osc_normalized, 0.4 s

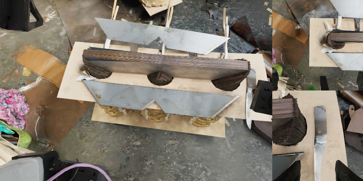R 266 -261 94, 57 -6 -82, -9 -100 1, 41. L 272 281 295, 44 1 -90, 3 -100 0, 90. Camera 50 -5 559, 37 13 -92, 15 -99 -8

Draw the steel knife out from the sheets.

[0.001, 0.001, -0.086, 0.003, -0.016, -0.017, 0.11, 0.000, 0.000, 0.000, 0.000, 0.000, 0.000, -1.00]
